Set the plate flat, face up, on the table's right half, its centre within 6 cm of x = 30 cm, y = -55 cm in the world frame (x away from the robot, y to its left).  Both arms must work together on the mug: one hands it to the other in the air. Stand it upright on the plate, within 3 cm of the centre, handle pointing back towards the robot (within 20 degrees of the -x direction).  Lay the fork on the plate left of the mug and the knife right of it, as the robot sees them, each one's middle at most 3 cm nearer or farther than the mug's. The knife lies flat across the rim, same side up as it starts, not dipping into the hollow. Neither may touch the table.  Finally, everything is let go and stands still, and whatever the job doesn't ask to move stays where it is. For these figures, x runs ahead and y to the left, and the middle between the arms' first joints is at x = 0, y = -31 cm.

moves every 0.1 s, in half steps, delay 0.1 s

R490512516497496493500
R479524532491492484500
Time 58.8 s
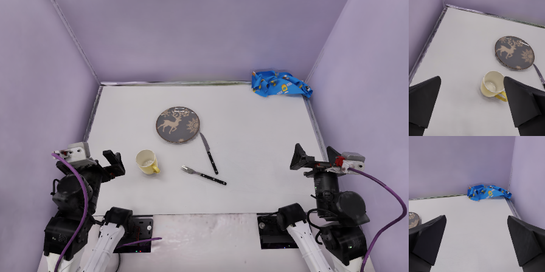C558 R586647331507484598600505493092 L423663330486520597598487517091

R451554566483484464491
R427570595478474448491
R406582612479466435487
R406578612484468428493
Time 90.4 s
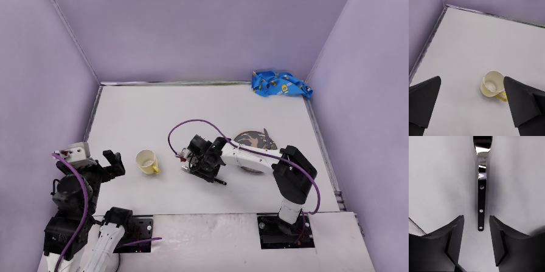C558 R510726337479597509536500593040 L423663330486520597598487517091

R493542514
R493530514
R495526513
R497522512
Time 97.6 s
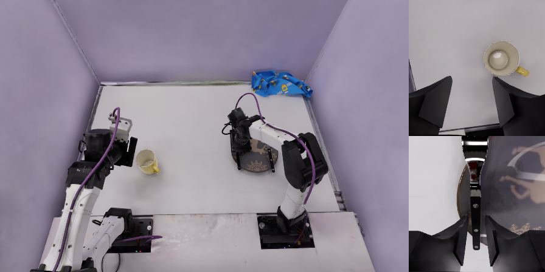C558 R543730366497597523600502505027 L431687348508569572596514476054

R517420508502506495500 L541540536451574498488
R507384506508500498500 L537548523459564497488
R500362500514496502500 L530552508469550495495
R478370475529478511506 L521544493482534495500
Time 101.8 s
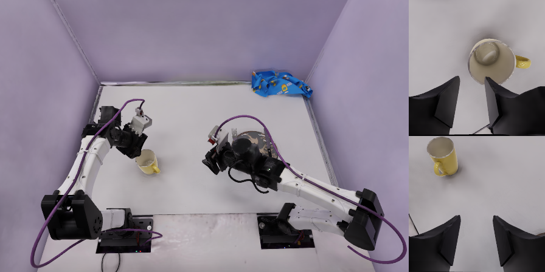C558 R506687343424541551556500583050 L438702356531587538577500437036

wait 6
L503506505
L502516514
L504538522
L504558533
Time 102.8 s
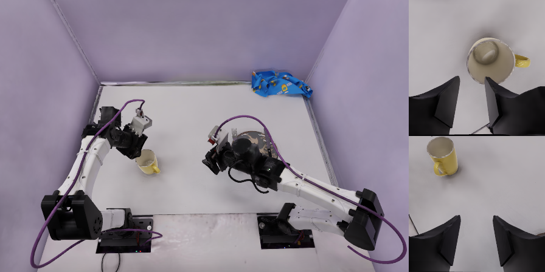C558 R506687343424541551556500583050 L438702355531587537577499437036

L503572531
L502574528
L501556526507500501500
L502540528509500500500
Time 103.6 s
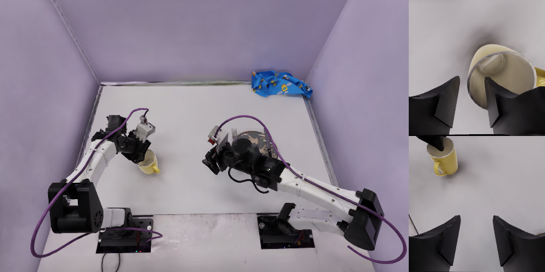C558 R506687343424541551556500583050 L438716358531587537577499437036

L500508513
L501508511
L501508511
L501508511
L501508511
L501508511
L501508511
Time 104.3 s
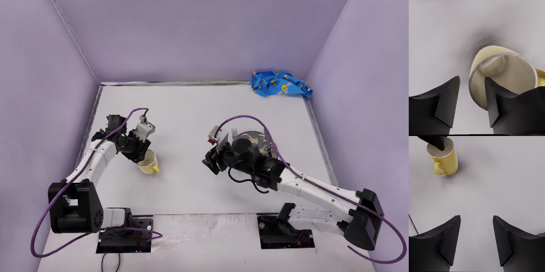C558 R506687343424541551556500583050 L438716358531587538577499437036

L500508509
L501504506
L500500504
hold
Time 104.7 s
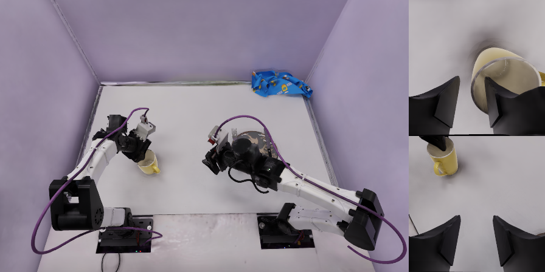C558 R506687343424541551556500583050 L438717359531587538577499437036

hold
hold
L500500500500500500464
L500500500500500500464
L500500500500500500479
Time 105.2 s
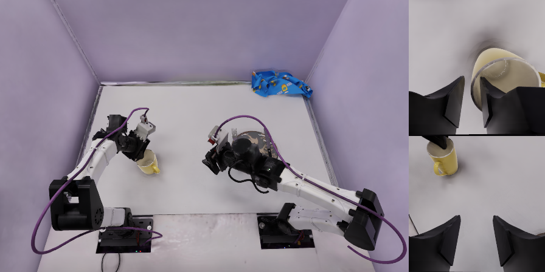C558 R506687343424541551556500583050 L438717359532587538577499437014

L500502500500500500495
L500502500500500500495
L498502501500500500495
L500486500
L500472500
L500438500
L503404501
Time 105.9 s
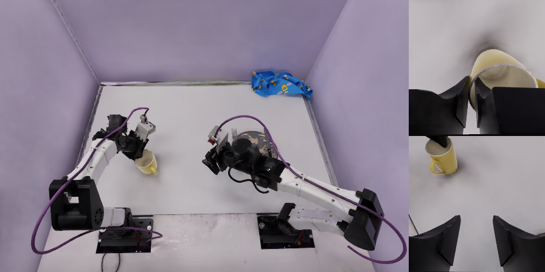C558 R506687343424541551556500583050 L438717359532587537577499437006

L518384510504498500495
L532382512505496502495
L563412504502492499495
L586432500497488499495
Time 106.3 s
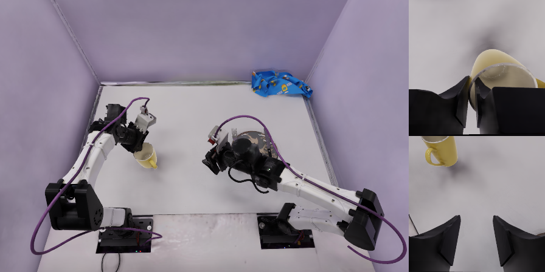C558 R506687343424541551556500583050 L441704361531587538576501435006

L606454506499482498495
L617462514499476498495
L620466526504470498495
L621462537507468497495
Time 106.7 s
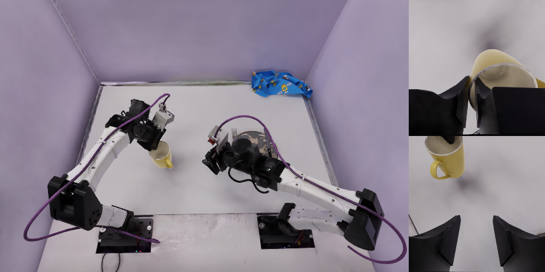C558 R506687343424541551556500583050 L459700360530589534576499435006

L597460539511468495495
L574458541513470494495
L538458535515476493495
L519460531515480493495
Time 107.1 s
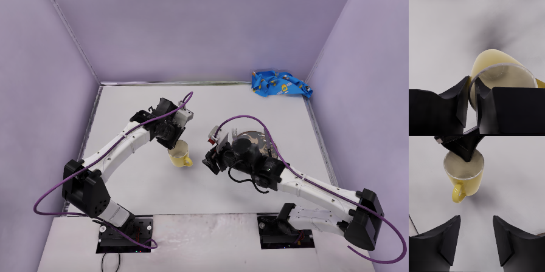C558 R506687343424541551556500583050 L474700361526590534580499440006

L507462525513486494495
L508462523513490494495
L510462522512492492495
L510462522512494492495
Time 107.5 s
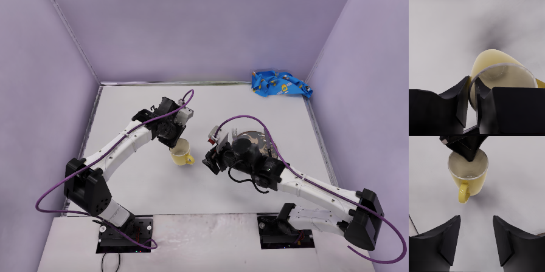C558 R506687343424541551556500583050 L475700362524590536583500444006

L510462522512494492495
L510462522512494492495
L510462522512494492495
L510462522513494494495
L510462522513494494495
L510462522513494494495
L509464520512496492495
L509464520512496492495
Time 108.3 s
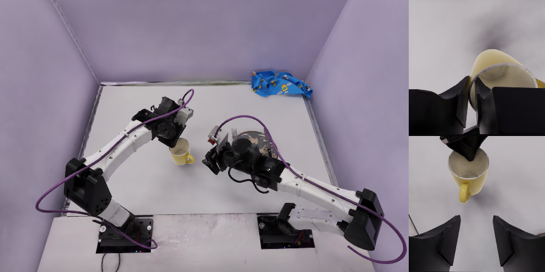C558 R506687343424541551556500583050 L475699362524590536583500445006

L508468518510496493495
L507472515508496494495
L507472515508496494495
L507474515509496496495
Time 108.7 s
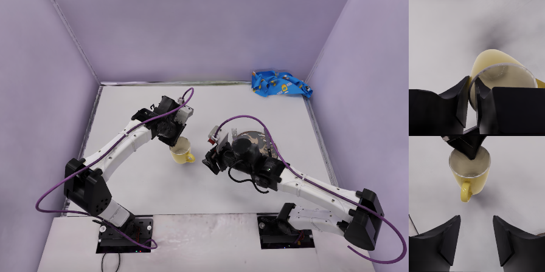C558 R506687343424541551556500583050 L475698363524589538584500445006

L506476513509496496495
L506476513509496496495
L506476513508498494495
L506476513508498494495
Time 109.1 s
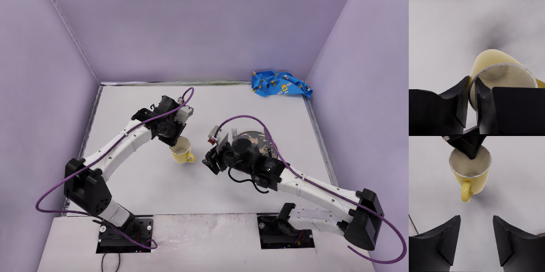C558 R506687343424541551556500583050 L475698363524589538584500446006

L506476513508498494495
L506476513508498494495
L506476513508498494495
L506476513508498494495
L506476513508498494495
L505478511506498495495
L503484507505498497495
L502490504
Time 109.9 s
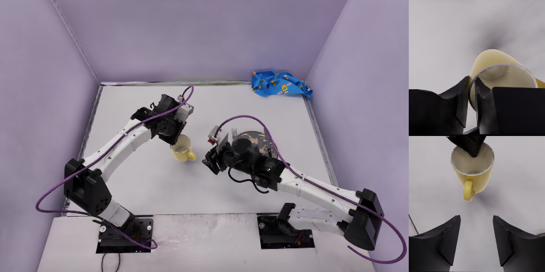C558 R506687343424541551556499583050 L476696364525588540584500446006

L501494502
L499496503
L499496503
L498496501
L498496501
L498496501
L498496501
L498496501
L498496501
hold
R492504502499504498500
R484508503498506496500
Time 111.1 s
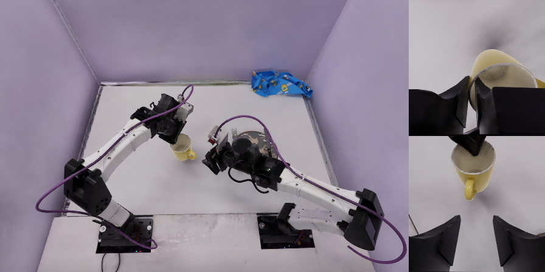C558 R506687343424541551556499583050 L476696365525588541584501446006

R465516510496514495500
R448522515495520494500
R439514526497524497495
R437496536499524503495
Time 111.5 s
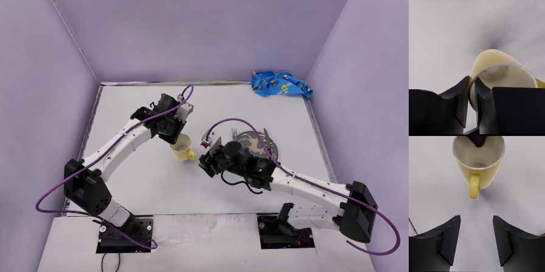C558 R502693342428548551557498582050 L476695365525588541584501446006

R446484545502522508490
R449480548504518509493
R454484543504512509489
R454486543504510509493
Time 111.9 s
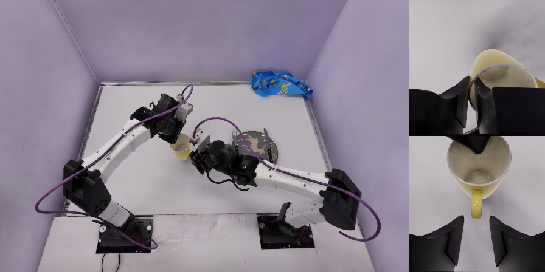C558 R496696346433549555562498578040 L476695365525588541584501447006

R461484535504508509493
R467478533504506509500
R476474524504506509500
R481472520503506507500
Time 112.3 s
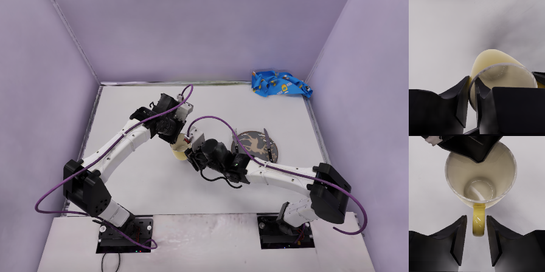C558 R491699349433549556563498578031 L476695365525588541584501447006

R486474517502506508500
R488476517501506506500
R490480516501506506500
R489480514501506506500
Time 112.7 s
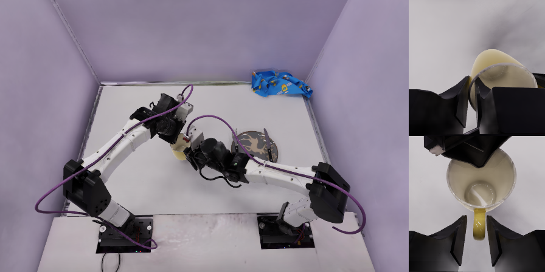C558 R490697349433548556563498578031 L476695365525588541584501447006

R491480513501506506500
R491482515501506506500
R491482515503506505500
R491482513503506505500
R491482513502506504500
R491482515500506504500
R491482515500506504500
R491484513500506504500
R491484513502506504500
R491484515502506504500
R493484514500506504500
R492484512500506504500
R491484513500506504500
R492484512500506504500
R493484514502506504500
R488482521502506504500
R485480529502506504500
R484480527502506504493
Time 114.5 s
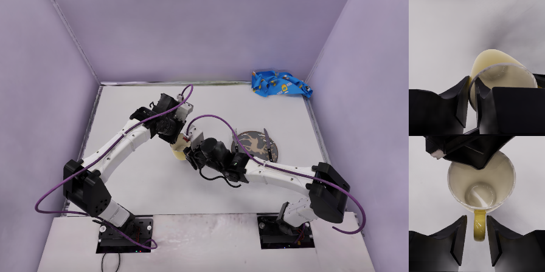C558 R489697350432547556563498577031 L476695365525588541584501447006

R489482525502506504493
R492482517502504504495
R491484515
R493484514
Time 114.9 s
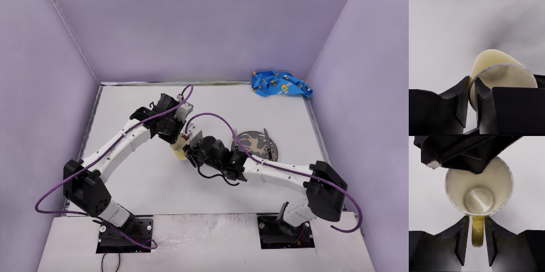C558 R488697351433547557564498577024 L476695365525588541585501447006

R491482515
R491482515500504504476
R491482515500504504476
R491482515502504504486
R491482513500502504486
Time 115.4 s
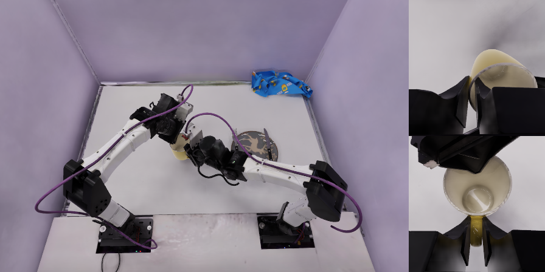C558 R489697351433547557564498577015 L476695365525588541585501447006

R491482513500502504486
R491482513
R491482513
R491482513 L502502499499500498525
R491482515 L502502499499500498525
R491482513 L502502499499500498521
R488470517504504509490 L496504495
R484460518506504513490 L492506493
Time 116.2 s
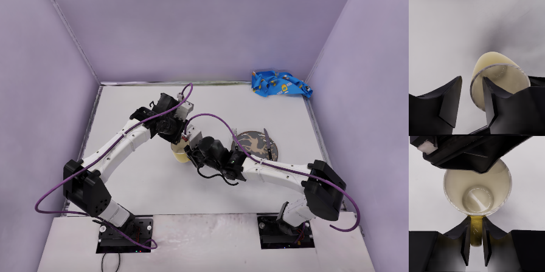C558 R490700351435552555564498577015 L477694366527586543584500446030

R484456518506504513490 L491506491
R484456518506504513490 L490506492495500504500
R484456518506504513490 L488496492497500503500
R482454519507504515490 L486486493499500503500
